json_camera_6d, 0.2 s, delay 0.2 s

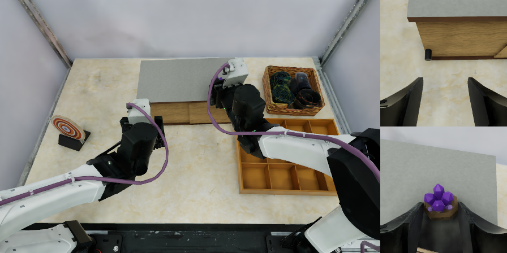R 90 -135 686, -26 -79 56, 96 -24 11, 42. L -125 3 671, 0 -63 78, 100 -3 -2, 59. Camera 709, -2 -50 -87
{"right": {"position": [0.090, -0.135, 0.686], "rotation": [-0.046, -0.569, -0.821, 0.965, -0.239, 0.111], "gripper": 0.042}, "left": {"position": [-0.125, 0.003, 0.671], "rotation": [-0.040, -0.776, -0.630, 0.999, -0.032, -0.024], "gripper": 0.059}}

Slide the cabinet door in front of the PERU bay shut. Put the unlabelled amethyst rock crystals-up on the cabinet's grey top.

{"right": {"position": [0.092, -0.128, 0.692], "rotation": [-0.043, -0.578, -0.815, 0.967, -0.229, 0.112], "gripper": 0.035}, "left": {"position": [-0.131, 0.010, 0.677], "rotation": [-0.027, -0.793, -0.608, 0.999, -0.040, 0.008], "gripper": 0.060}}
